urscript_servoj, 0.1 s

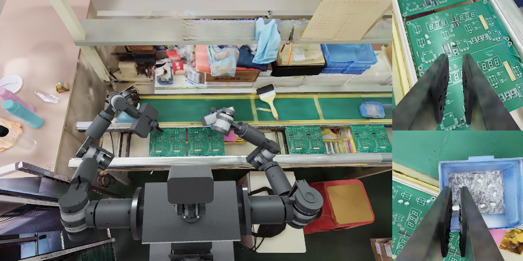R joints 156 -98 32 77 39 -101 -136, 479 -123 201, 34 12 -93, 35 -94 1, 5. L joints -135 -81 131 -77 -72 94 65, 415 158 176, -24 -58 -78, -94 35 3, 11. Camera -28 -3 1302, 37 -3 -93, -2 -100 2
servoj([2.7181, -1.7083, 0.5528, 1.3486, 0.6802, -1.7605, -2.3693]) # right
rq_move(239) # right
servoj([-2.3483, -1.4115, 2.2814, -1.3492, -1.2570, 1.6347, 1.1301]) # left
rq_move(223) # left

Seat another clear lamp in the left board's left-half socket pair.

servoj([2.6378, -1.7676, 0.5056, 1.4705, 0.5859, -1.8814, -2.1180]) # right
rq_move(246) # right
rq_move(225) # left
